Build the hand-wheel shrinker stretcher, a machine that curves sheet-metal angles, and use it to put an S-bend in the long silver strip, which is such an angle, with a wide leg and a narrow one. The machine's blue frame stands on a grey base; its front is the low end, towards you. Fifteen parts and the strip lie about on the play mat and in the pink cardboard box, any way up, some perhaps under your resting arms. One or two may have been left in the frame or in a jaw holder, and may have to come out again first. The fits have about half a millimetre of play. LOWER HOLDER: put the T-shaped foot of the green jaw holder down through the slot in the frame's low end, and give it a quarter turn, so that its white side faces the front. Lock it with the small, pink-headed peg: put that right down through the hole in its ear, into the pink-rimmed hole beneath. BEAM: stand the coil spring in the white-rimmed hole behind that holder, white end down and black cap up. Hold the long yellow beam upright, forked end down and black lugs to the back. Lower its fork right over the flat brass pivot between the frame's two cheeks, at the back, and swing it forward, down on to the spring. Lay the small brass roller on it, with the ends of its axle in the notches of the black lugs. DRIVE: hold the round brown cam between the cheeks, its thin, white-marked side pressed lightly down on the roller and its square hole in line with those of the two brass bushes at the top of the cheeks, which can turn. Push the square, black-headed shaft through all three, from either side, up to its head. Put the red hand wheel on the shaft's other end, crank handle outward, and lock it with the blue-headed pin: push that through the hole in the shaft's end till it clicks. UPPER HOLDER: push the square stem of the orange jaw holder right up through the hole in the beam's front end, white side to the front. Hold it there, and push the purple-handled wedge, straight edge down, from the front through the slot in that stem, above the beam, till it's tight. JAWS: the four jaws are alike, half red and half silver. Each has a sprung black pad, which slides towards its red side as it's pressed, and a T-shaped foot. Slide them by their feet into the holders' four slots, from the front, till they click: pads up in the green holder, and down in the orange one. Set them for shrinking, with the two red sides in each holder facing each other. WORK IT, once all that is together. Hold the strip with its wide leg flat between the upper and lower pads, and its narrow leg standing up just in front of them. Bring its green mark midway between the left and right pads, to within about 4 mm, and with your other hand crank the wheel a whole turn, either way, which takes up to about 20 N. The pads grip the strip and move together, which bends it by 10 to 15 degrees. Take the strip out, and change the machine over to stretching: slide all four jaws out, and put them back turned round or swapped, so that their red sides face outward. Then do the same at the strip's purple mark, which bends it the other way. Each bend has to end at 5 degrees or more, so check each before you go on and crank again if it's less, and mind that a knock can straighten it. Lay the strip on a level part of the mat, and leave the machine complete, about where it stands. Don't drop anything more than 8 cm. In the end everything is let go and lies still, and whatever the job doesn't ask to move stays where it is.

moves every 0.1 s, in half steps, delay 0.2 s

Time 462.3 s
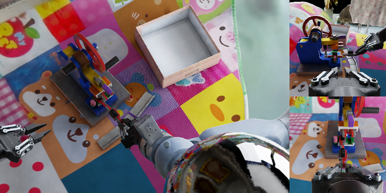C567 R492758343453571552573499568010e612717329 L448735328564553556566501425019e405662202

R514500531e525472514
R509500524e517476515
R500502515
R491504509
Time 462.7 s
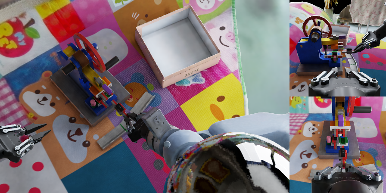C567 R495759347452571552573500568010e617713331 L448735328564553556566501425019e405662202

R489502510
R487500509
R487500509
R488502508
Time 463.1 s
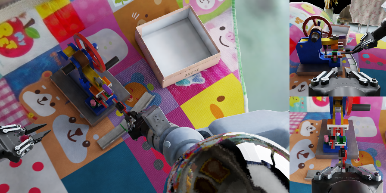C567 R494762349452571551573500568010e617713332 L448735328564553556566501425019e405662202

R489500506
R491494505
R492492503
R493490501
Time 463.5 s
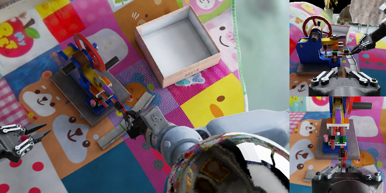C567 R493763349452571552573500568010e616713332 L448735328564553556566501425019e405662202

R493492501
R493490501
R493490501
R493490501
R493492501
R493492501
R495492502
R496492500
R496494500
